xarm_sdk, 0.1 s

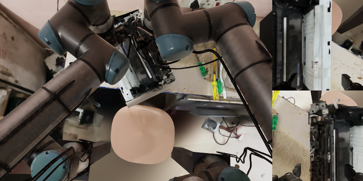R 467 -8 222, 0 -1 -100, -49 87 -1, 87. L 450 157 207, -2 -2 -100, -49 87 0, 88. Camera 146 15 893, 21 4 -98, 9 -100 -2
right.set_servo_cartesian([466.6, -7.6, 222.5, -179.7, -0.1, -150.4])
right.set_gripper_position(847)
left.set_servo_cartesian([450.3, 157.0, 207.3, -179.8, -1.5, -150.4])
left.set_gripper_position(850)

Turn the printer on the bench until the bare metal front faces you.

right.set_servo_cartesian([465.4, -7.5, 216.4, -179.6, -0.1, -150.3])
right.set_gripper_position(849)
left.set_servo_cartesian([449.1, 157.0, 200.7, -179.8, -1.4, -150.4])
